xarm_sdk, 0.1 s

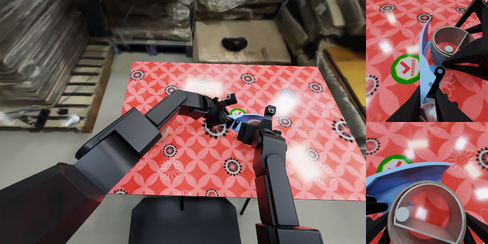R 474 -256 32, 61 -21 -77, -31 -95 1, 83. L 524 -164 44, 1 -82 -57, -100 -1 0, 19. Base. Camera 214 27 576, 49 -3 -87, -2 -100 2
right.set_servo_cartesian([474.4, -256.3, 31.7, 179.1, -39.9, -17.6])
right.set_gripper_position(707)
left.set_servo_cartesian([524.2, -164.1, 43.5, 179.7, -55.3, -89.2])
left.set_gripper_position(159)
base.move(0.0, 0.0, 0.0)

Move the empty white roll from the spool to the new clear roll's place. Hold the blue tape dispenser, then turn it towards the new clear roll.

right.set_servo_cartesian([466.3, -253.6, 32.3, 179.8, -39.5, -26.3])
right.set_gripper_position(356)
left.set_servo_cartesian([525.1, -161.8, 43.7, 180.0, -55.4, -89.3])
left.set_gripper_position(0)
base.move(-0.1, 0.0, 0.0)
